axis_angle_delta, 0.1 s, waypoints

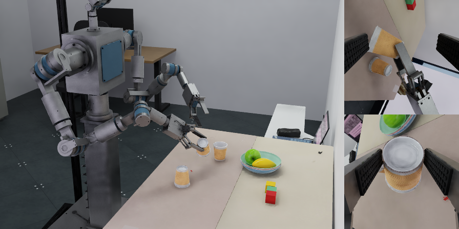R 577 -95 143, 60 53 -59, 5 -77 -63, 55. L 546 22 211, 58 -66 -48, 41 -27 87, 84. Camera 1023 -1745 906, -32 88 -34, 94 34 0

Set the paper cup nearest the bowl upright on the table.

right position: -0.4 -0.6 2.8; rotation: 0.78 0.37 -0.51 26.1; gripper: 5.3
left position: -1.2 -2.0 2.1; rotation: -0.87 0.43 0.25 8.3; gripper: 8.6
